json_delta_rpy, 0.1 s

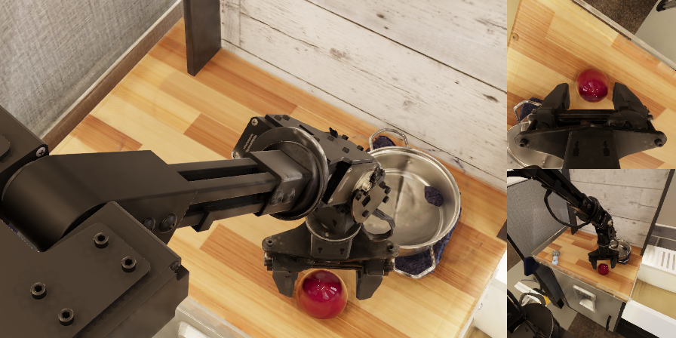R 255 -52 35, 1 -2 -100, -48 88 -2, 49. Camera 9 -140 599, 45 29 -85, 53 -85 0

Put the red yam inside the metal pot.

{"arm": {"position": {"x": -0.1, "y": 0.5, "z": -3.1}, "grip": 0.99}}
